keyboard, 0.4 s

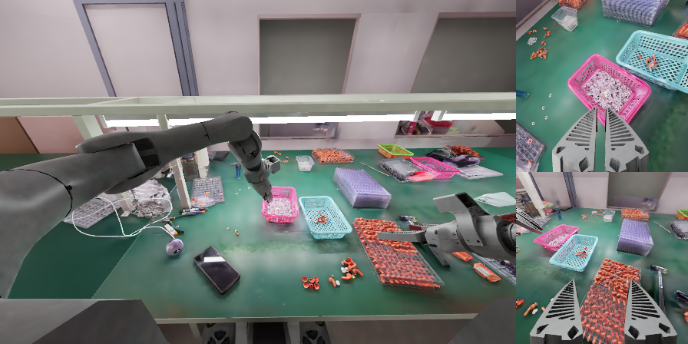R 444 438 409, -19 68 71, 97 0 26, 118. L 36 468 624, 22 89 39, 59 19 -79, 19. Base. Camera 570, -1 47 88, 100 1 0

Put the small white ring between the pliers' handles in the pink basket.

L> a113 r2 s12 k3 q10 l1
